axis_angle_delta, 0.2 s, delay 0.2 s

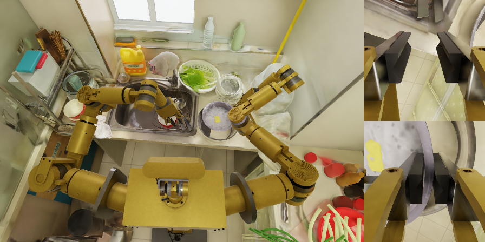R 442 -295 335, -6 38 -92, 17 -91 -38, 8. L 368 15 370, 9 -26 -96, 33 -90 28, 28. Camera -154 -27 1359, 47 2 -88, 3 -100 -1

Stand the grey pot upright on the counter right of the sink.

right position: -0.2 0.3 -4.2; rotation: -0.29 0.95 -0.11 0.7; gripper: 0.0
left position: 0.0 0.0 0.0; gripper: 2.9
